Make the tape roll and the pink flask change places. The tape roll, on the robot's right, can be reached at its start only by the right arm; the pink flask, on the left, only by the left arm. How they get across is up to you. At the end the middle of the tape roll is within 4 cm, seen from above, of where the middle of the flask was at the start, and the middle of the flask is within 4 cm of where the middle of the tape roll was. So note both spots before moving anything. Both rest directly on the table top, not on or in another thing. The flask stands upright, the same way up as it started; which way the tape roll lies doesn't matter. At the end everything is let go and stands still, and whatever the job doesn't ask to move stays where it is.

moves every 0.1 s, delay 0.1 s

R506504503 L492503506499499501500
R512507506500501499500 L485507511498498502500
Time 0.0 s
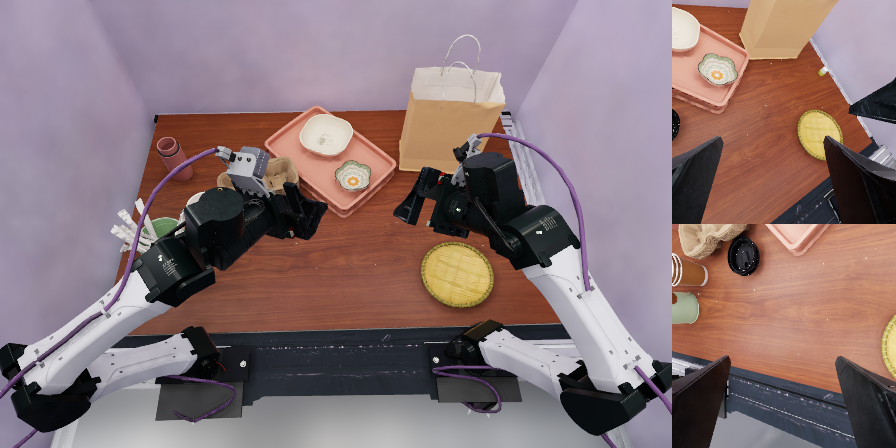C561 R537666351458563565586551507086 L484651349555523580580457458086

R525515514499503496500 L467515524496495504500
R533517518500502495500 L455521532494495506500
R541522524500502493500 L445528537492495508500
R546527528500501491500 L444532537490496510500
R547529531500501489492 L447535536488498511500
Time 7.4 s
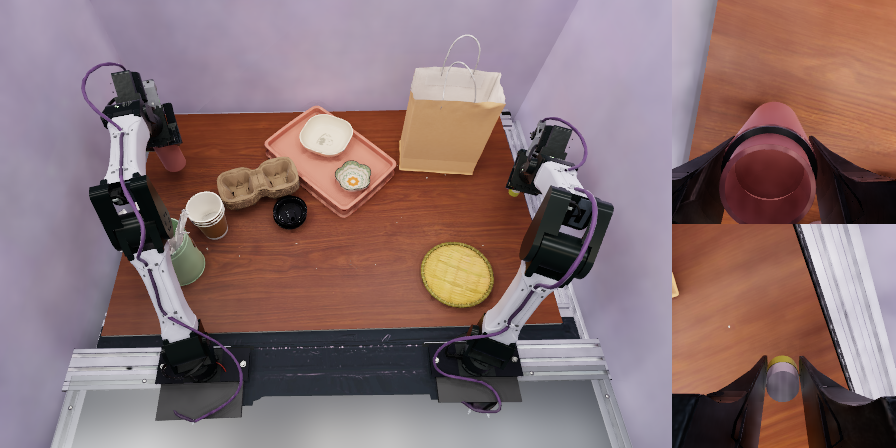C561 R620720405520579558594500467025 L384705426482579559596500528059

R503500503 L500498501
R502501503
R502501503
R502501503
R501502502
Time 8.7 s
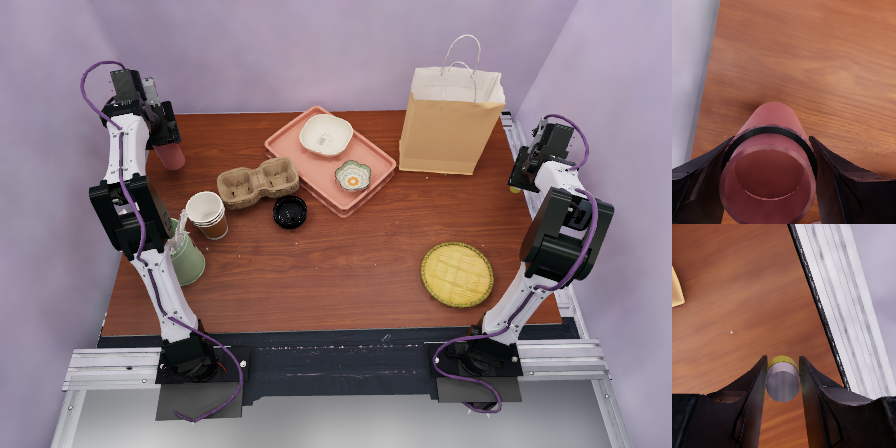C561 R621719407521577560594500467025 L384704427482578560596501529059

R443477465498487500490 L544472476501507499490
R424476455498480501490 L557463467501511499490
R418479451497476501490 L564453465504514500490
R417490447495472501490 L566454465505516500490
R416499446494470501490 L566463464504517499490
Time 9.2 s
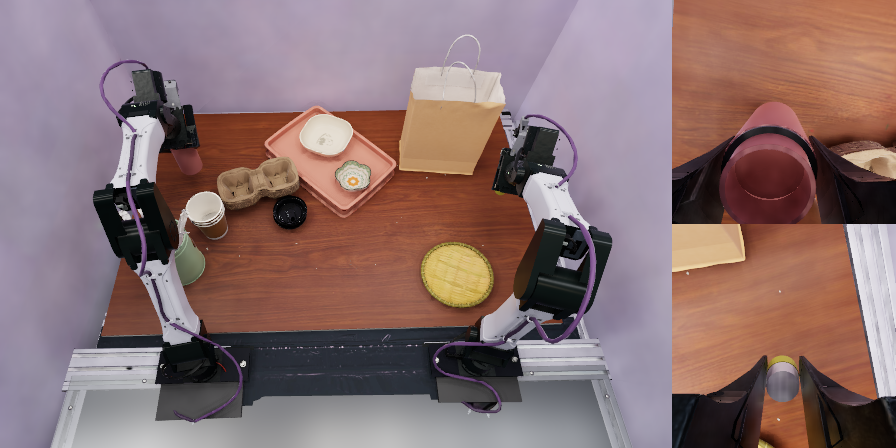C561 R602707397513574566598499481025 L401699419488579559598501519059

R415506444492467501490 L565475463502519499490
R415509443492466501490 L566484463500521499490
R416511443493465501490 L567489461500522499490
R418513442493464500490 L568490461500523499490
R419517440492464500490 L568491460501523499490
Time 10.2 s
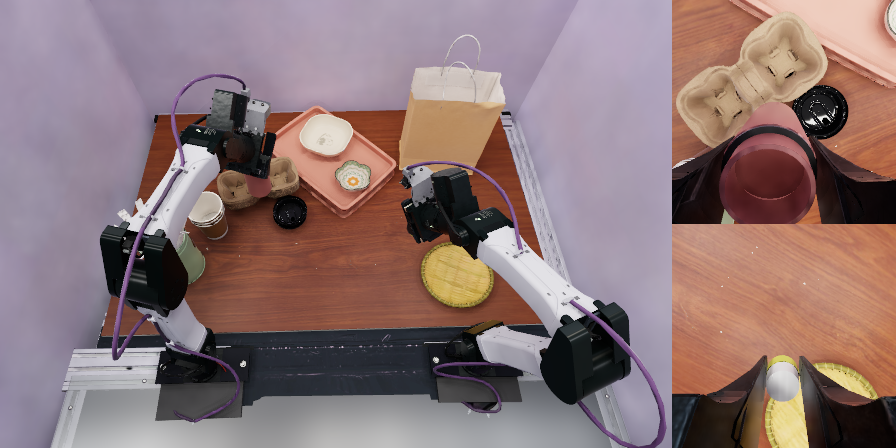C561 R537705361459575552578498563025 L456692394519580557594501466059

R432527446495471498490 L564511466502520498490
R433528451497473498490 L563513468503518497490
R434533453497476497490 L557516472503516497490
R436535456498479497490 L552520475503513497490
R440535461499483498490 L543522482504509496490
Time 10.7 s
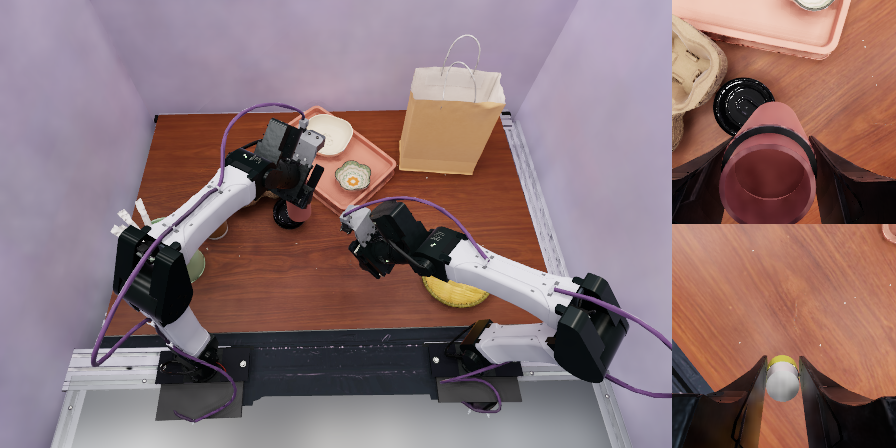C561 R509712341444577530547500588025 L481700381533580549582501443059

R443533467500487500490 L537527487504506496490
R451531476501493502490 L526531494504502497490
R457530483502497504490 L519533499503500497490
R468527492503500505490 L512532504503499497490
R478527496503501505490 L508531506502498498490
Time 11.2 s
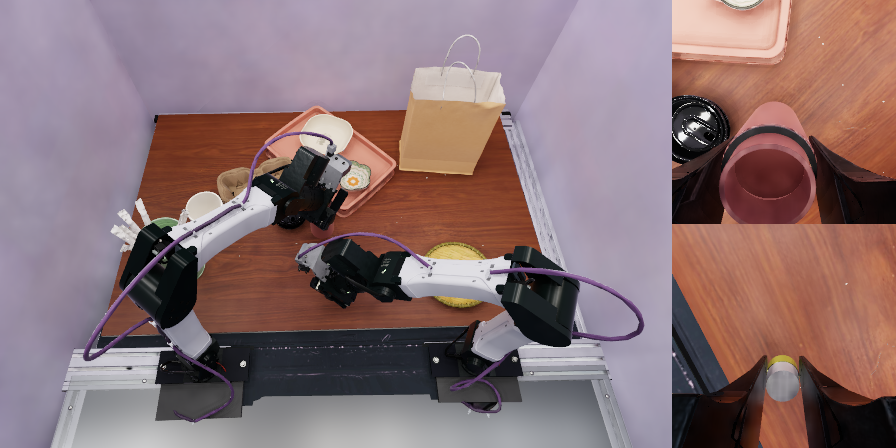C561 R492724331441578522536500593025 L491709376539578549578500438059

R489525498502501504490 L505524505502499498490
R498526497 L504518505502499498490
R507524493499500498490 L501513502501499499490
R512521490498499495490 L499511499499499500490
R513517490498499494490 L498510498
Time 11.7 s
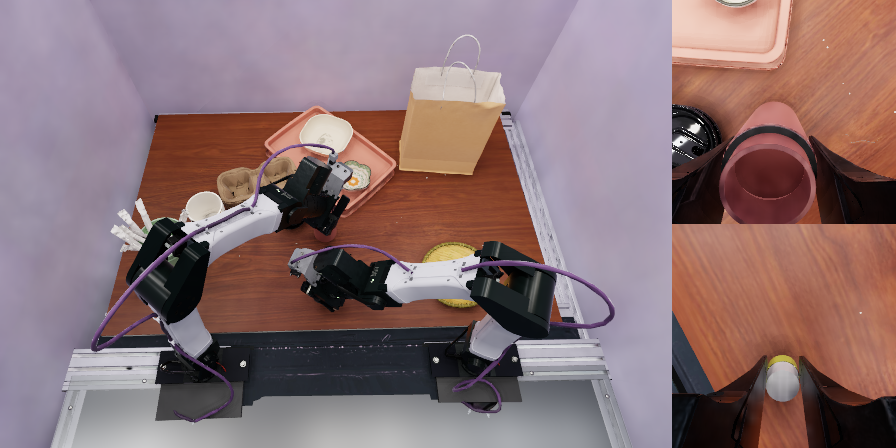C561 R487730331438574525537500593025 L492715377539577550579500438059

R512516490498499494490 L498510498
R512516490498499494490 L498510497
R512516490498499494490 L498510497
R512516490498499494490 L498510498
R512516490498499494490 L498510498
R512515490498499495490 L498509498
R510512493498499496490 L499506498
R506507496499500497490
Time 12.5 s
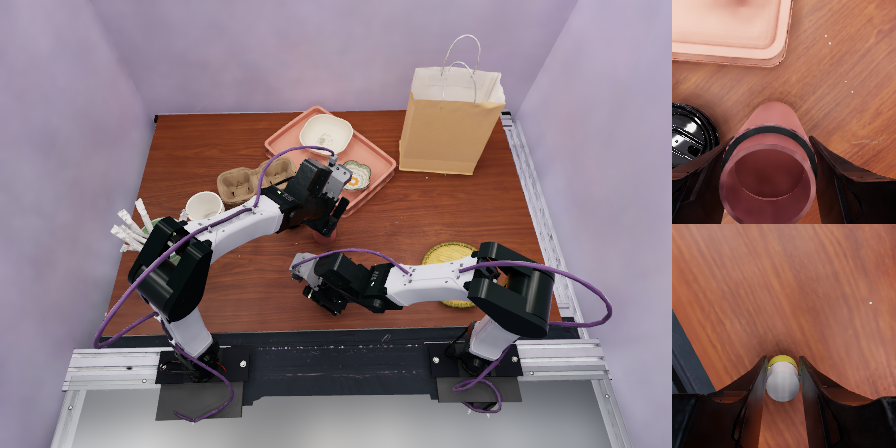C561 R489733330440576524537500593025 L492718376538578549579500439059

R502501499
hold
hold
R499498501
R499498501
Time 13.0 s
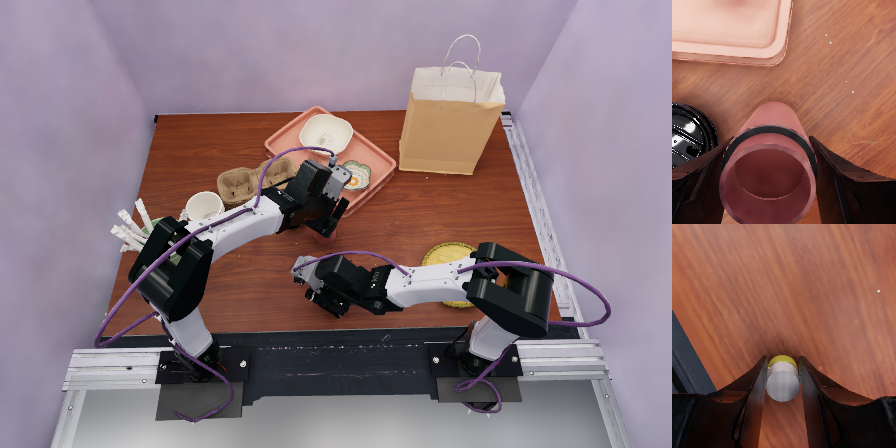C561 R490734329442578523537500593025 L492718377538578550579500439059

R499498501
R499498501
R499498501
R499498501
R499498501
R499498501500500501536 L500500500500500500527
R499498501500500501536 L500499500500500500527
R499498501500500501534 L500499500500500500526
R498498501
R498498501 L498501498
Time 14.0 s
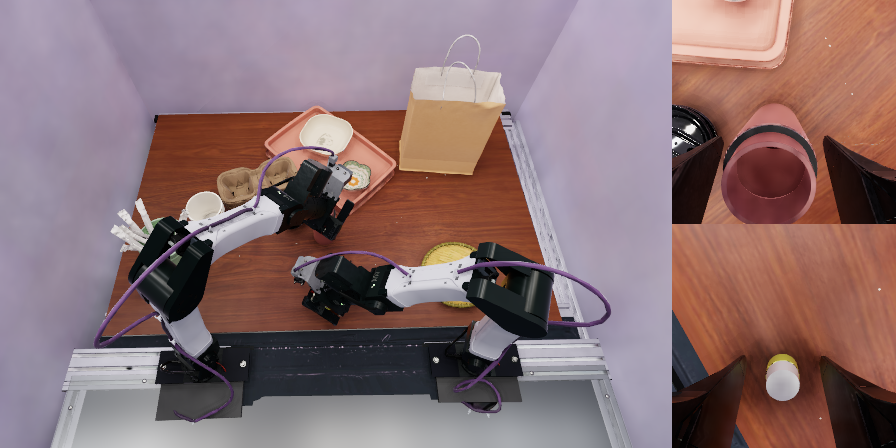C561 R491734329442578523537500593060 L492718377539577550579500439085

R498498501 L498501498
R498498501 L498501498
R502492499 L496496495
R507486497 L494492492
R518474493 L488482486
R528464490 L484473480
R546460491499502499500 L477464470500503500500
R562463492498505496500 L472461461500506500500
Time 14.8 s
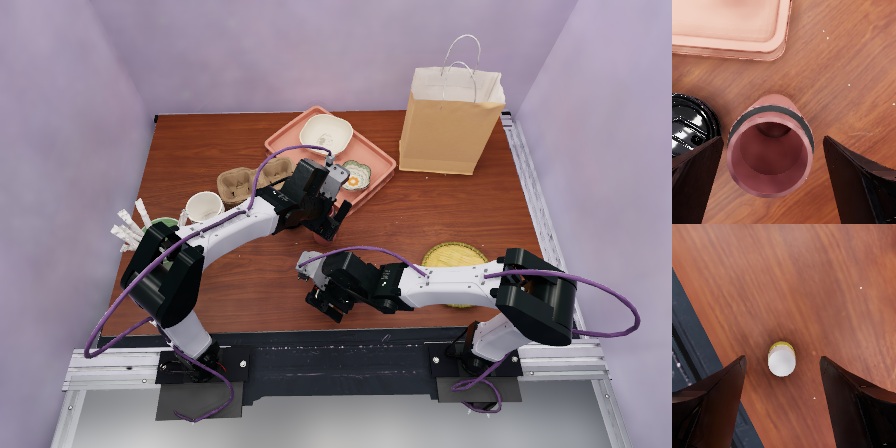C561 R493724328438574525537500593060 L490713374539577550579500439085

R572470508497509493500 L466471448499511502500
R574475520496511492500 L465483438498515503500
R560482539495511491511 L468501430496519503489
R542481549494510491511 L473513425495522504489
R511475558495508495518 L485522425495523503481
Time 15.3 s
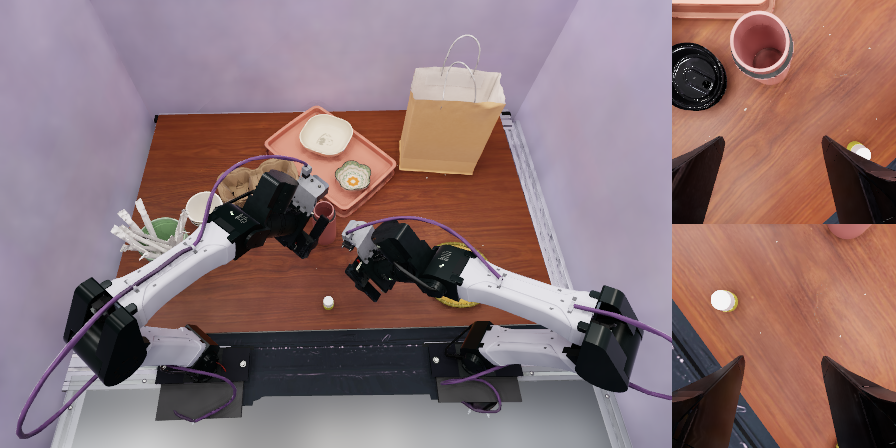C561 R515708339444574537554499584066 L479701356544575550573502432079

R491474561496506497511 L496526424496524503489
R472479553497505498513 L508526432497521502488
R462482547497506498506 L514525440497518502495
R459485534498505499500 L516520455497512502500
R461488526498507499500 L515517467498507501500
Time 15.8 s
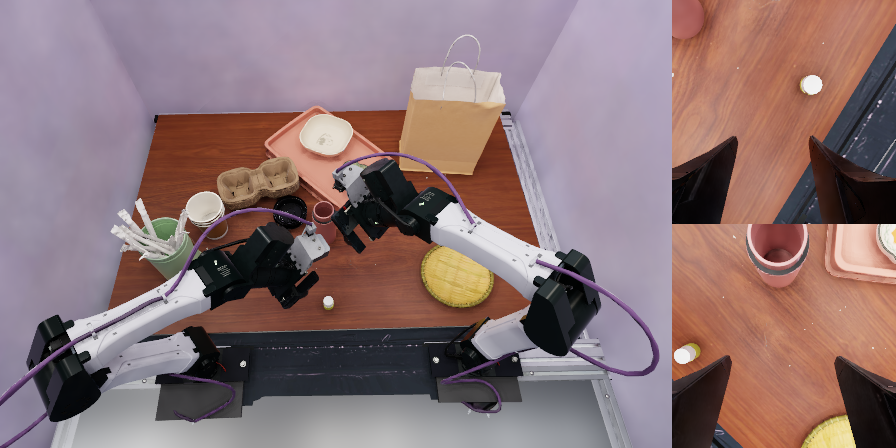C561 R506697365450576542564500577085 L480710327555578531549501413060

R470494513498505498500 L513512481
R478497507498504498500 L511509488
R489501503498503498500 L507505496
R496502501498503498500 L504504500
R499503499498502498500 L502504501
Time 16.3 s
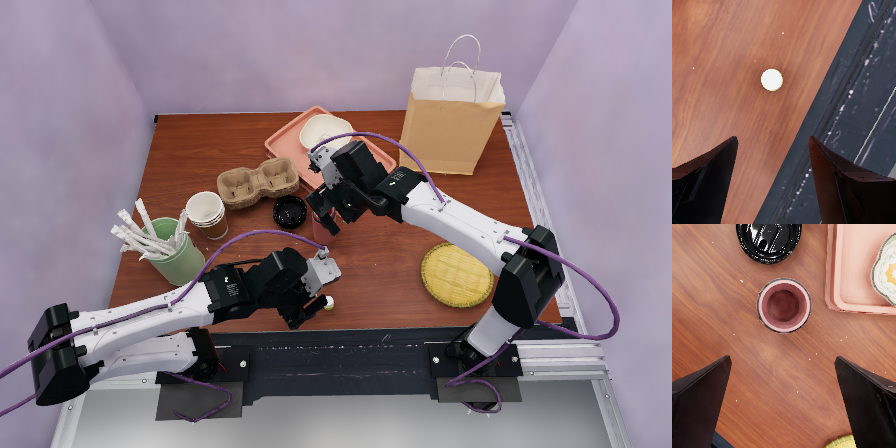C561 R498694368452576543567500574085 L484713321556577529546500411060

R498503499 L500505501
R498503499 L500505501
R497503499 L500505500
R497503499 L500504500
R498501500 L500503500
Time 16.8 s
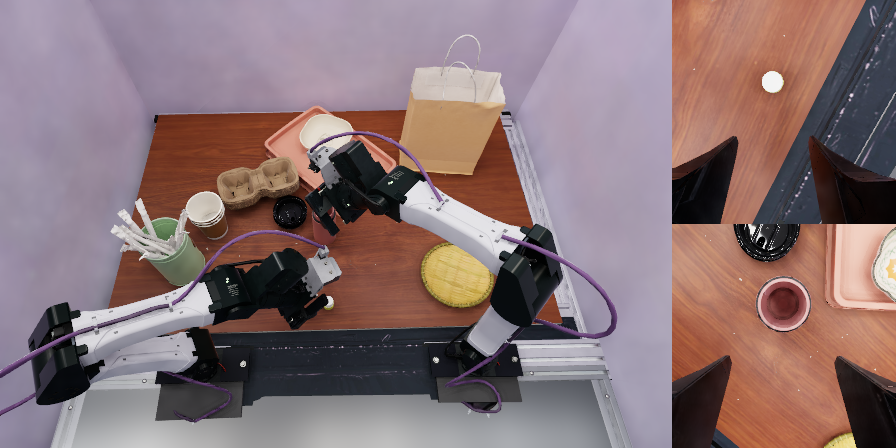C561 R498695368453577543568500573085 L484713322556577530547500412060

hold
hold
hold
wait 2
R499509502 L504508502
R498518504 L508516505
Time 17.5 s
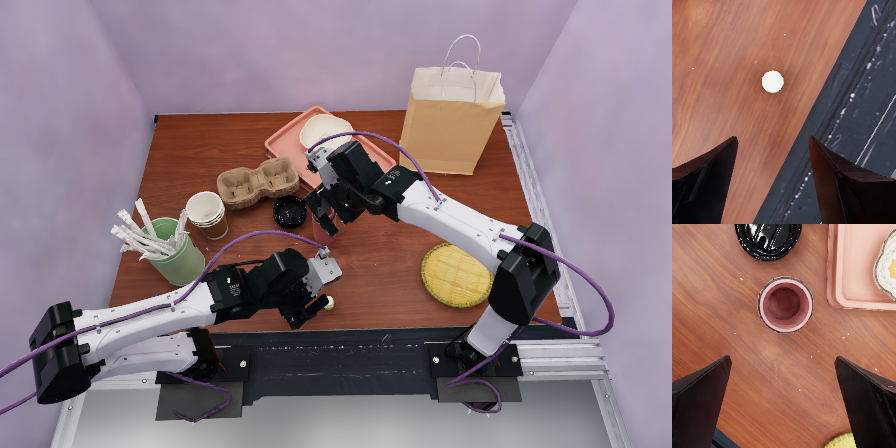C561 R497695368454578542568500573085 L484714322556577530548500412060

R493534510 L517528511501501500500
R489549515501500501500 L525534515501501498500
R486554518 L531531518503501496500
R484549520 L535525520504501493500
R482534521503499503500 L535515520505501491500
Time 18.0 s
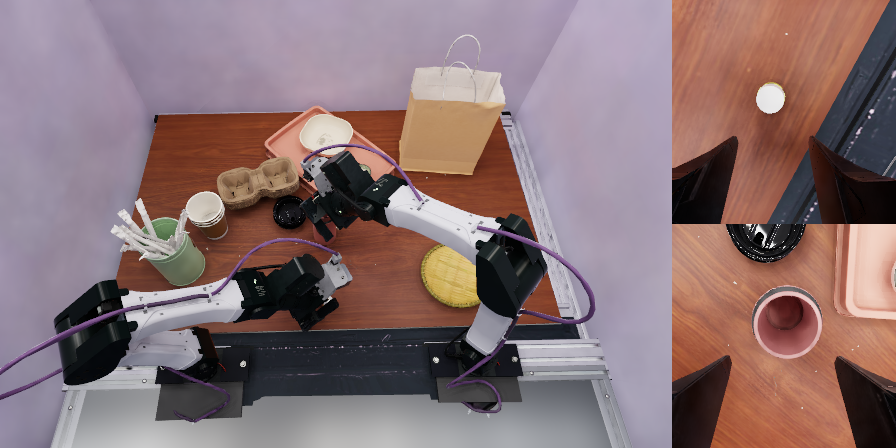C561 R494707371455580541568500573085 L489728324552581528548500412060

R482524521505499504500 L533509520505501491500
R486517516504499504500 L526504516505501492500
R489512513503500503500 L520501513504501494500
R495508508 L510499508502501497500
R499505504501500501500 L501501504501501500500
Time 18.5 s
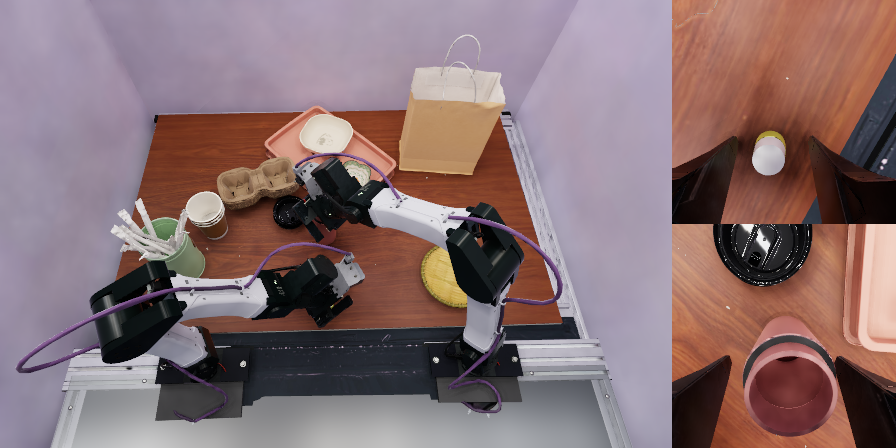C561 R489717375454579542568500573085 L497734328556577530548500412060

R501502504501500501488 L498500502500501501484
R501502504501500501488 L498499502500501501484
R501502503501500501491 L499499502500501501489
R501502503 L499499502
R501502503 L499499502
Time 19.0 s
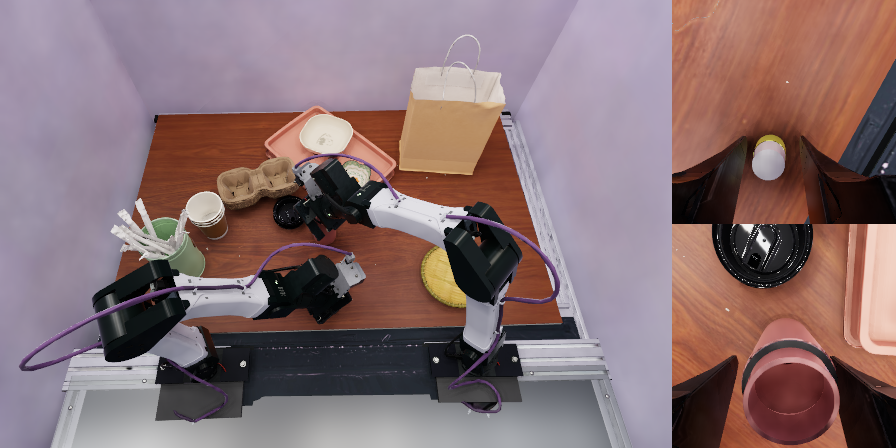C561 R489717376454578542568500573074 L497735328556577530548500412044

R501502503 L499499502
R500502502501499501460 L499499502500501501460
R500502501501499501460 L499499502500501501460
R501503499500499500460 L500499502500501500467
R502504499500499500460 L500498501500501500476
R502504498499499499460 L500498501500500500476
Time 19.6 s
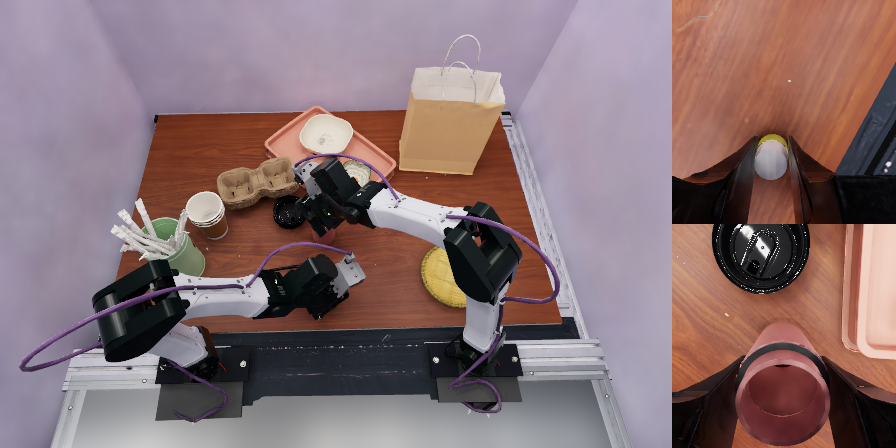C561 R488717377453577544568500573058 L497735329556577530547500412025

R502503498499499499460 L501499500500500500476
R503498497 L501493500
R503493497 L501487500
R503483497 L501476500
R503472498 L503464501
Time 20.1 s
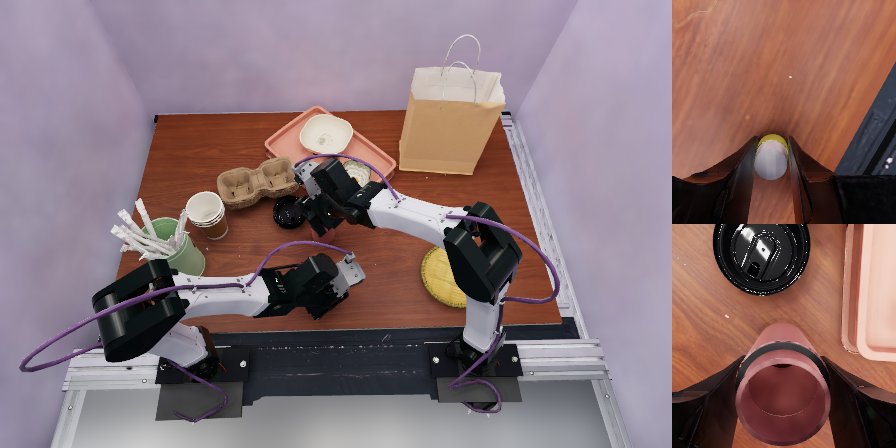C561 R488717377453577544568500574058 L496734328554579529547500412025

R503461498 L504454502502500497490
R501450499 L504451502502500497490
R498452502 L500466500
R497459503503500503490 L497483498
R499469502503500503490 L496495497
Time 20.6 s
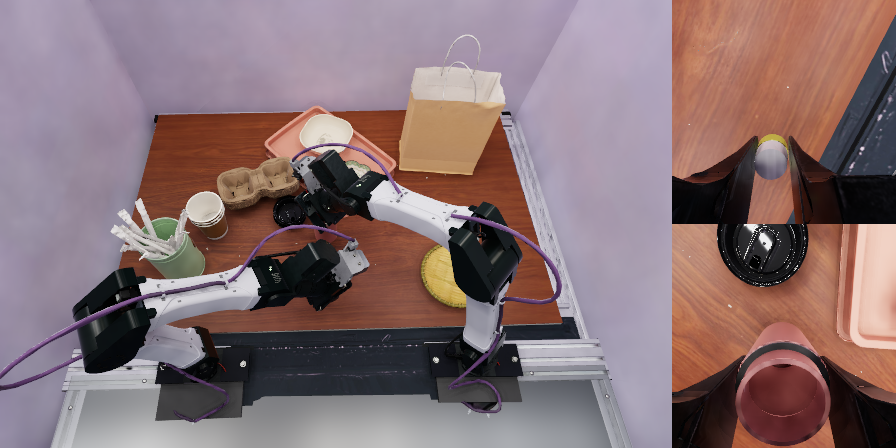C561 R489711376456580541567499574058 L498720330556577530546501411025

R499472501503500504490 L497498498
R497470503504501505490 L501496500
R496469504504501505490 L503494501
R496470504504501505490 L503494501501500497490
R495474505504501505490 L503494501
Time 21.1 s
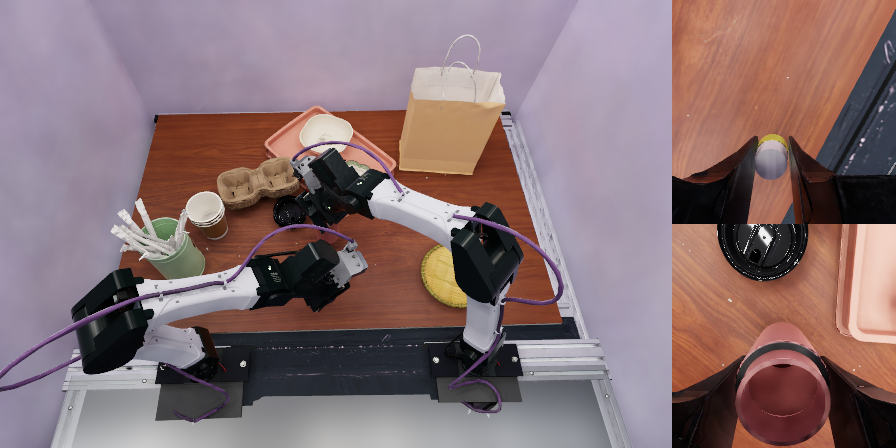C561 R490710375457581540567499574058 L496721329554579529546501411025

R497483503503501504490 L503495501
R499496501 L503497501
R500505500 L502499500
R500508500 L502500501
R500507500 L502500500
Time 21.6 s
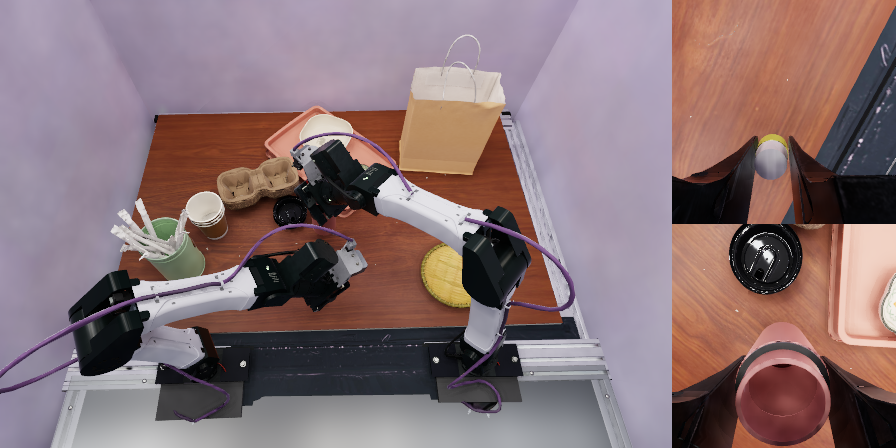C561 R489702376453577544567499574058 L497719329555578529546501411025

R500507500
R500507500
R500507500
R500507500
R500507500
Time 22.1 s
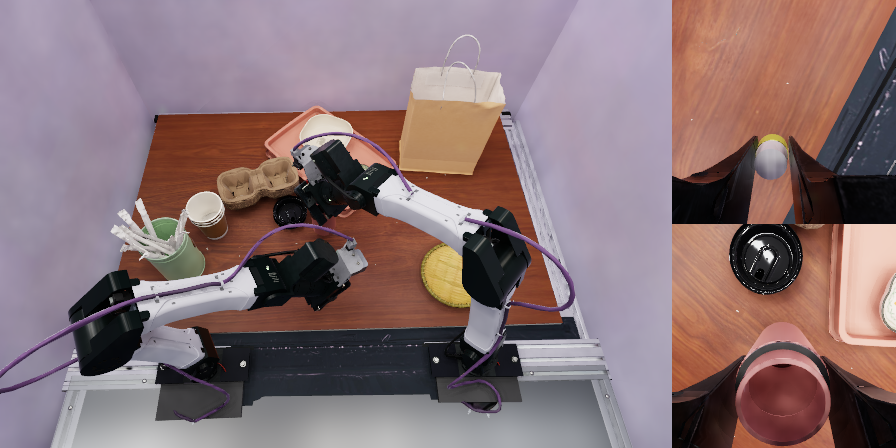C561 R489702376453577544568500574058 L497719329556577530546501411025

R500507500
R500506500 L499502499
R508500503 L491495506500499501490
R517492506499501499490 L482488513500498501490
R535482512499505499490 L467480530499493501490
R551473514499509499490 L455472543500489501490
R564465515500512499490 L449471553500485501490
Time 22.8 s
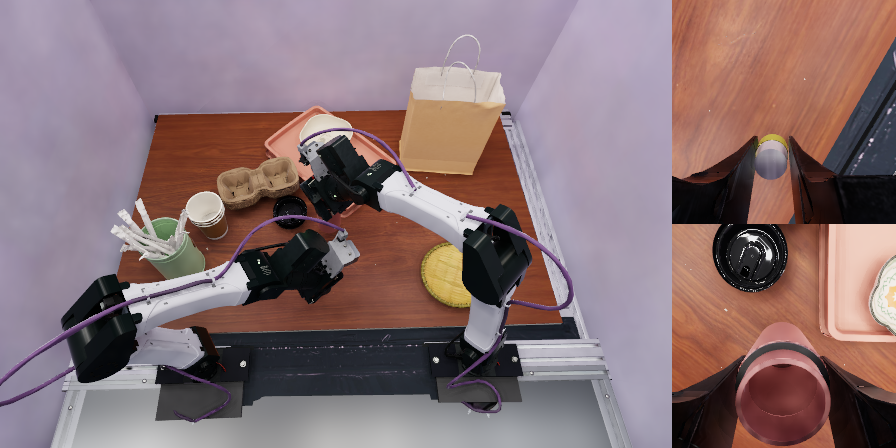C561 R494703380456578544571501570058 L492716335555577533552500415025

R571457513502514500490 L448474556499485502490
R574457511503516501490 L447481555498484502490
R576465509502517500490 L447486555497483503490
R577478506500518499490 L448493556496481503490
R578489504498520498490 L449496557496480502490
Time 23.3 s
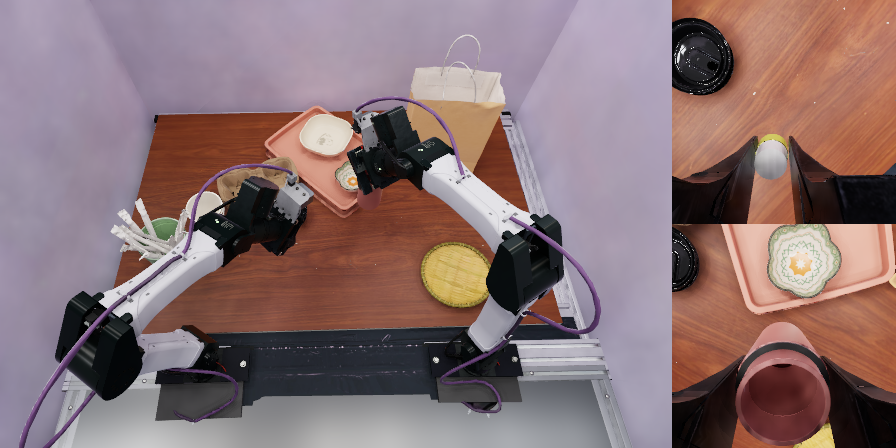C561 R521691391467576555586501551058 L470706360543575550575501434025

R578495502498521498490 L448498558496479502490
R578496502498522498490 L447497558497477501490
R578496503500523499490 L445499558498476501490
R577496503500524499490 L443501558498475500490
R577499503501524499490 L439504557498473500490
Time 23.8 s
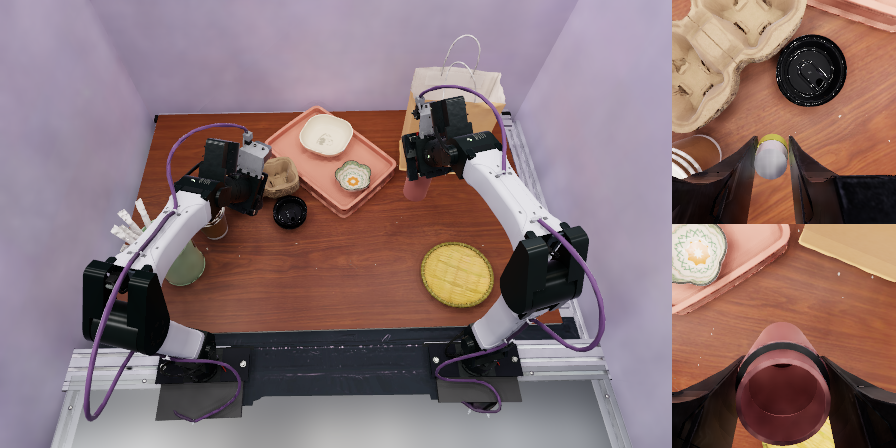C561 R551692397484578560597501524058 L448704383526577559591500460025

R576499505501524499490 L436505559499472501490
R576502506502523499490 L434507558500471501490
R576503509503523498490 L432508557500471501490
R575509511502522498490 L429512554500472501490
R574516512501521498490 L427514552500472501490
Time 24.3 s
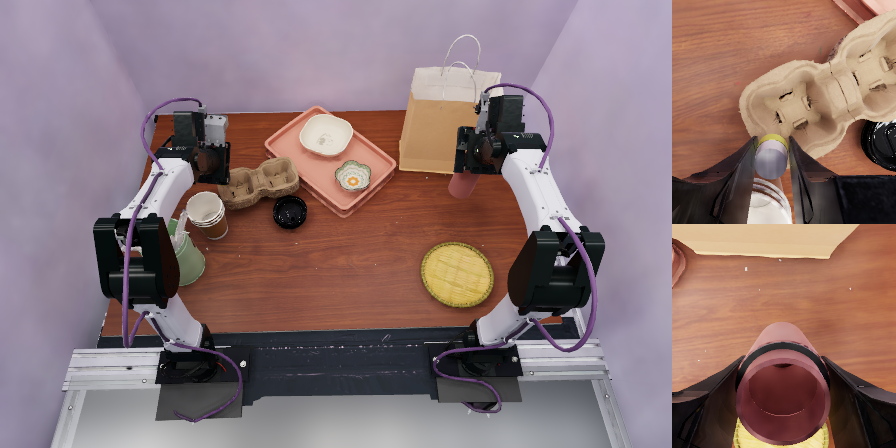C561 R582693400503578562600502493058 L423708404506578562600499492025

R571521512500519498490 L427519548500474501490
R570520513501517498490 L427523545500476501490
R562517515503514497490 L433526541501479501490
R557515517504511497490 L437528538501482502490
R544514518506506496490 L449532531502488502490
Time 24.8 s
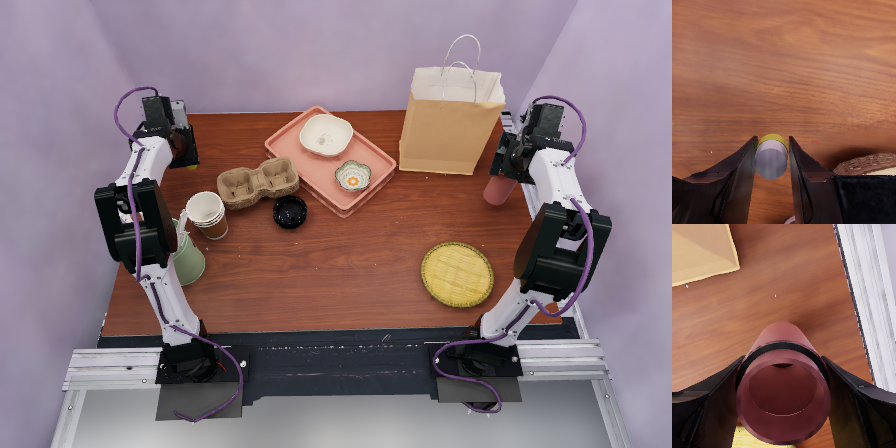C561 R609706403518581556595501468058 L397716421488578561598499520025

R535514518506502496490 L459533527503493502490
R522512517507499496490 L473533519503496502490
R513515514506498496490 L482530516503498502490
R505516509504497497490 L489522513504499502490
R501516505502497498490 L493518510503499502490
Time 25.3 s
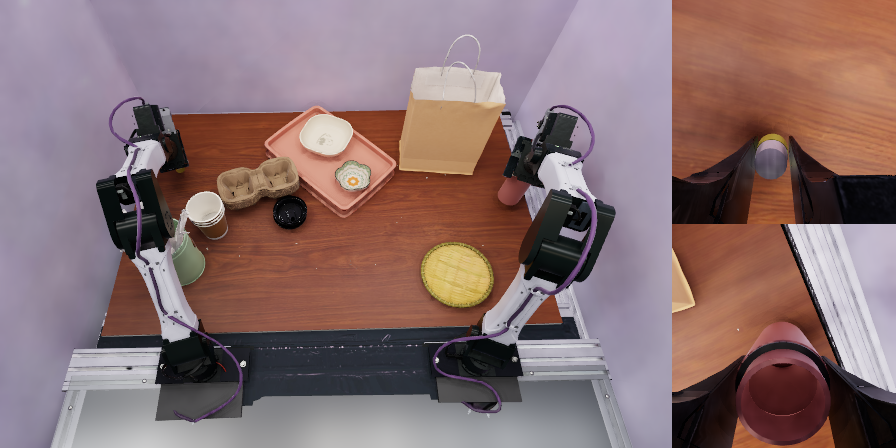C561 R620713407523578558592501462058 L385729428482577561596499528025

R499511502500497499490 L495516501500499501490
R499506500500497499490 L498519492495499500490
R498504499499497499490 L499521489494499500490
R498504499499497499490 L499520489494499499490
R498503499 L499521489494499499490
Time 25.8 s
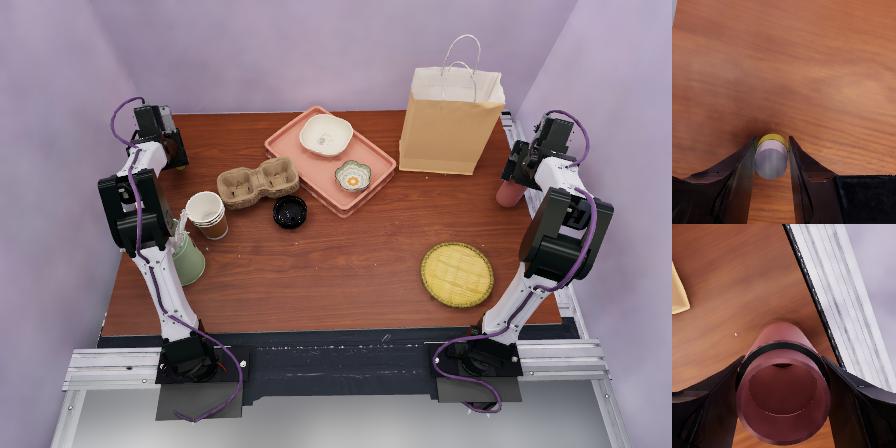C561 R620716407523577559593501463058 L384729430482574564596499528025

R498503499 L498519490494499500490
R498504499 L498519490494499500490
R498503498 L498519490494499500490
R498503498 L498518490494499500490
R498503498 L498514491495499500490
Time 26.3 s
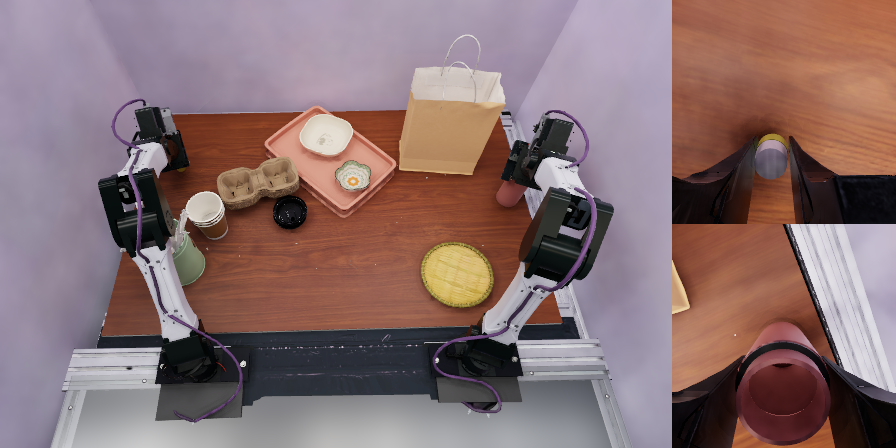C561 R620716408523577560593500464058 L384732429482576562596499528025

R498503497 L498507494497499500490
R498503497 L498500498
R498503497 L498497500
R498503497 L498497500
R498503497 L498497500
R498503497 L498497501
R498503497 L498497500
R498503497 L498497500
R498503497 L498497500
R499503497 L499497501
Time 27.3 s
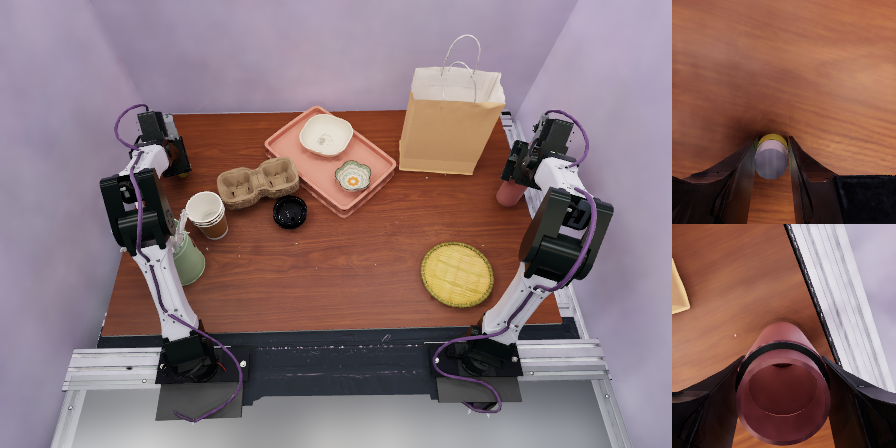C561 R620716408523577560594500465058 L384735427482578560596500529025

R499503497 L501497501
R499503497 L503497502
R499503497 L503497502
R500501499498500501514 L503497502501501500514
R501499500 L502497502
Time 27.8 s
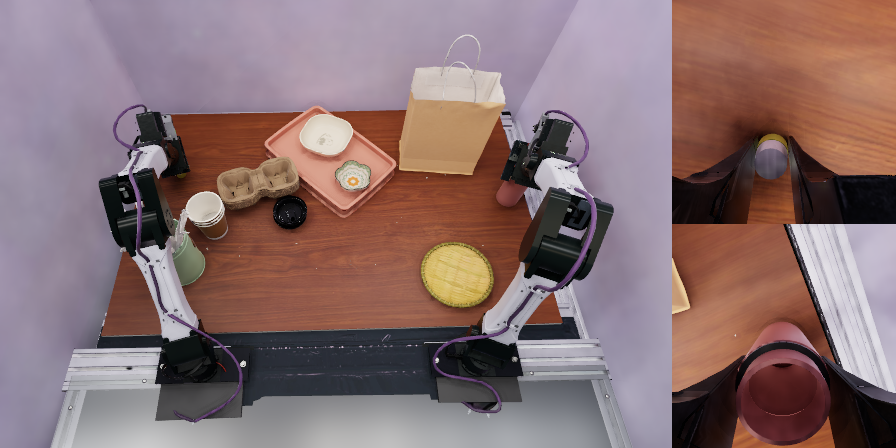C561 R620716408523577560594500465058 L383735427482578559596500530025

R500499500498500501528 L502497502501501500535
R501497504500500500517 L502497502501501500524
R503493508502500499511 L502498501500501500516
R504491509504500499500 L501498501
R504491510504500499500 L501498501
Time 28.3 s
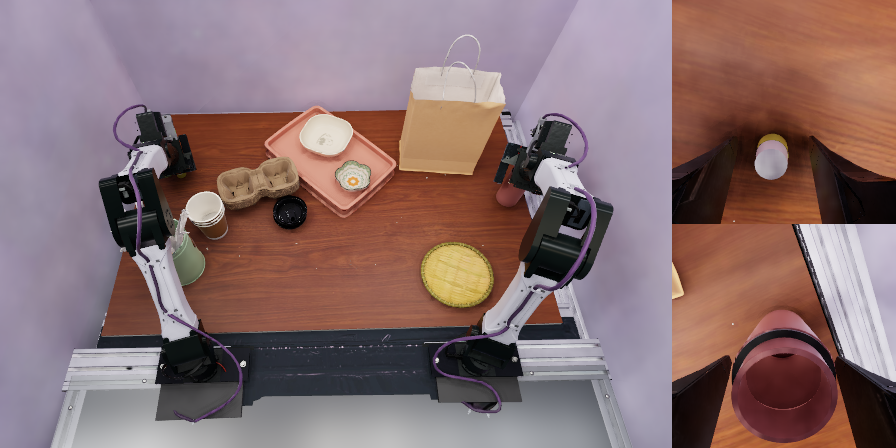C561 R619719405521580556594500465085 L383735427482578560596500529060

R504491510504500499500 L501498501
R504491510504500499500 L501498501
R502486504504500499500 L502492497
R499481499504500498500 L503486492
R496468490504500498500 L506474483
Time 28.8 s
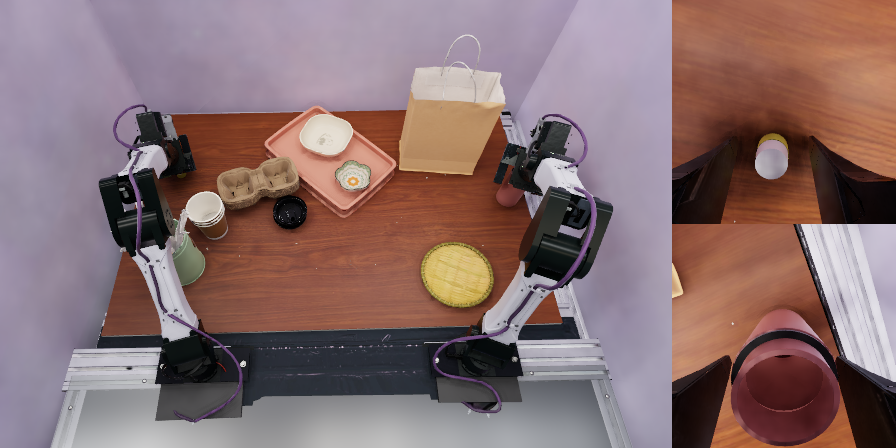C561 R619719405521580556594500465085 L383735427482578559596500529060

R492455480504501498500 L508461475
R488438470504501498500 L510445468
R485429462503501499500 L510433466503500501500
R485436462 L509437469
R486445465 L509446470
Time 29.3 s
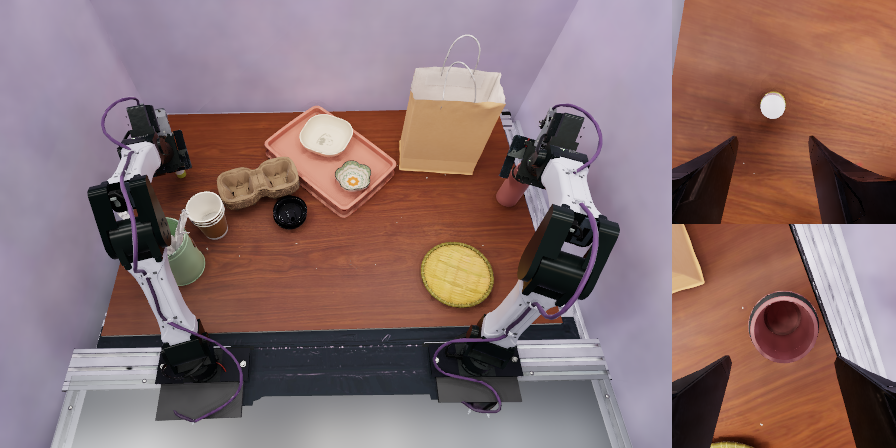C561 R617703399522577560594500465085 L386719418481578560596500529060

R490457475 L507466476
R493465480 L506482480496500499500
R495476485 L504494487496500499500
R497482489 L502497492
R498484492 L501494498
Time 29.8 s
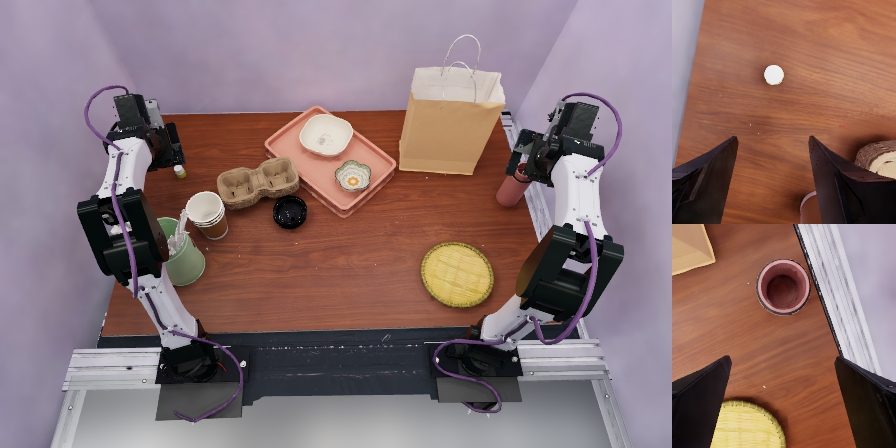C561 R614692392522579557594500465085 L388707411482578559596501529060

R499483495503501499500 L500492501
R500482497504501498500 L499492502
R500482497504501498500 L499491503
R500483498504500498500 L499492503
R501487499503501499500 L499492503
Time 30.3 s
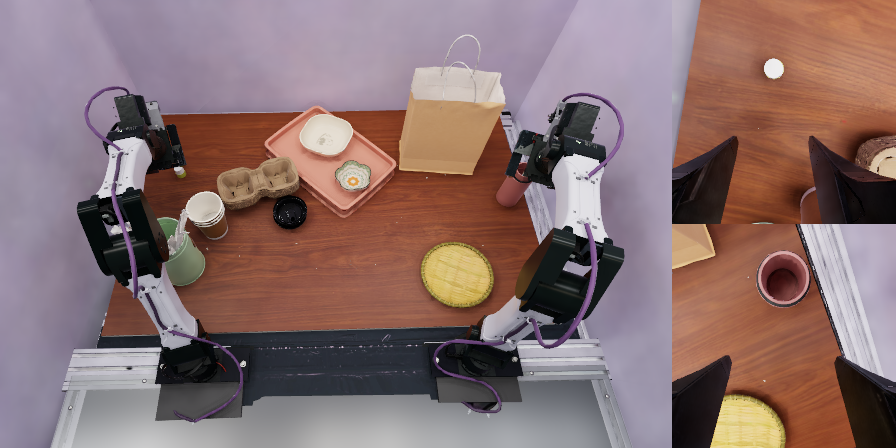C561 R614691391522579557594500465085 L389707410482579558596501529060

R501495500 L499492503
R501502500 L499493503
R501505499 L499496502
R501505499
R501505500
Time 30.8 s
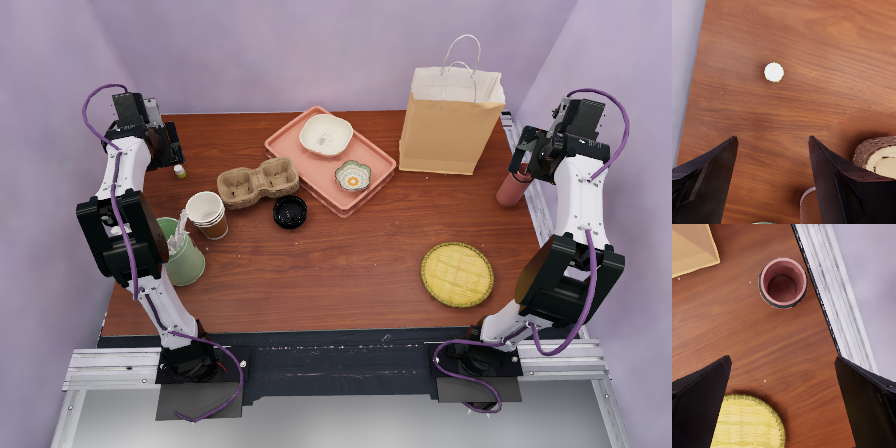C561 R614687391522577560594500465085 L389705411482578560596501529060

R501504500
R501504500
R501504500
R501504500
R501504500
R501504500 L500502500
R501504500 L500502499
R500504500 L500502499
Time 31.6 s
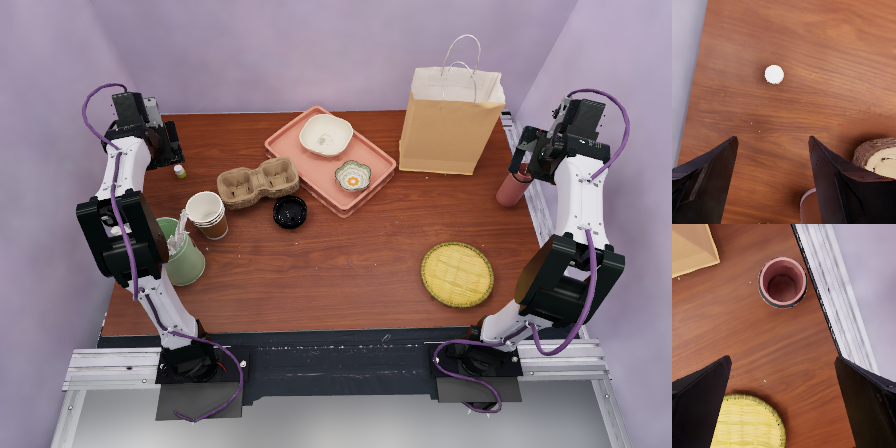C561 R614687391522577559594500465085 L388705411481578560596501529060

R500503500 L500502499
L500502499
L500502499
L500502499
L500502499
L500502499
L500502499
L500502499
L500502499
L500502499
L500502499
L500502499
hold
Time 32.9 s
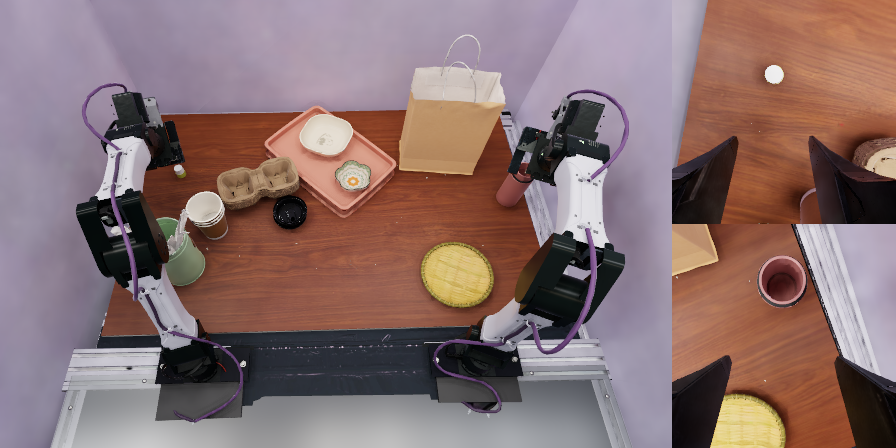C561 R614688391522578559594500465085 L388705411481578560596501529060

L500502499
